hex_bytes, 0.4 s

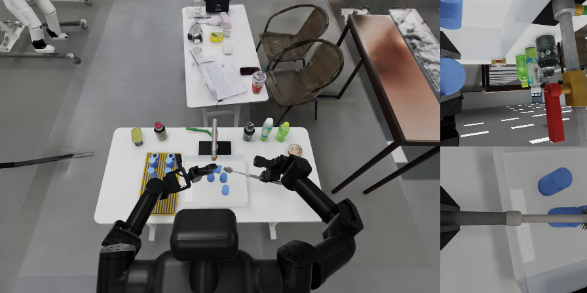R 235 1148 470, -34 94 6, 16 0 99, 15. L -19 1097 500, 90 14 42, 17 -98 -3, 37. Camera 1252, 1 87 49, 100 -1 0

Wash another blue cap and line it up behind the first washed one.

80B79D8017E77EC810FFF800800800800800800CA9
